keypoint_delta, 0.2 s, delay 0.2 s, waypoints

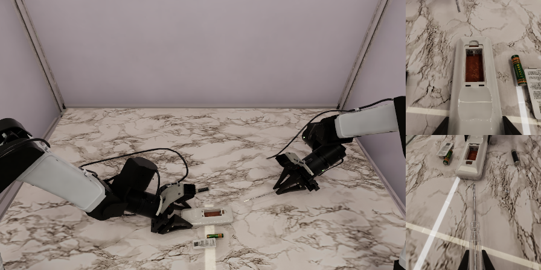R 216 581 460, -76 59 -26, -29 5 96, 13. L -33 614 393, 82 57 8, 10 0 -99, 51. Camera 628, 1 64 76, 100 -1 0

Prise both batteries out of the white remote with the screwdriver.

R507518503490497522498495498 L500500500495500543503500462
